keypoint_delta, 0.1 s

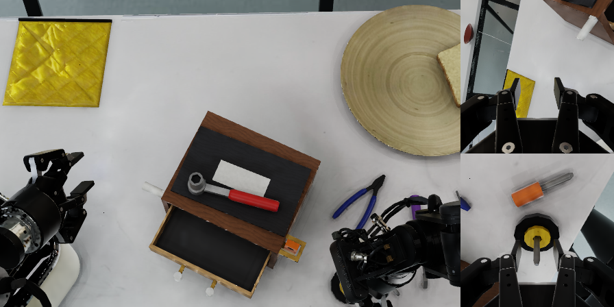R 194 1145 174, -25 97 -7, 27 0 -96, 45. L -220 973 314, 32 64 70, 22 66 -71, 45. Camera 1175, 0 94 33, 100 0 0

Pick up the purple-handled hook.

R508465501498501504501500496 L500500500501503497499497503
